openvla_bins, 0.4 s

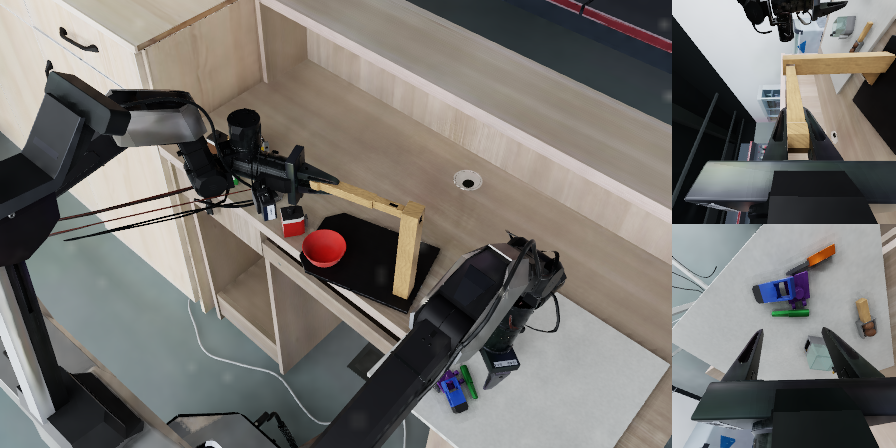R 237 232 1123, -15 68 72, -23 -73 64, 74. L -6 -67 1189, 93 27 -24, 0 65 76, 18. Camera 1073, 0 -66 -75

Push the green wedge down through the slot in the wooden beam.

128 128 128 128 128 128 182 130 129 126 127 127 126 0
